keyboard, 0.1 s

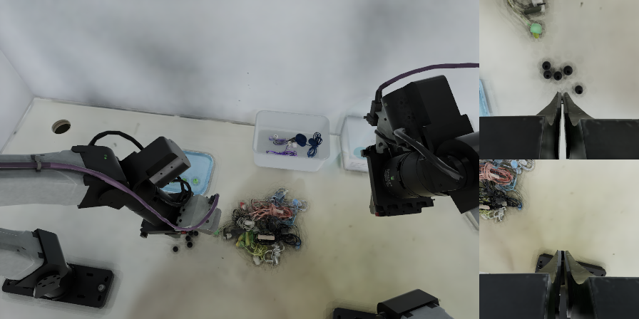R 217 514 238, -4 91 41, 99 0 11, 4. L -124 677 252, 48 87 -11, -19 -2 -98, 2. Camera 715, 0 85 53, 100 0 0

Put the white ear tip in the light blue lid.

R> x4 L> d1 x2
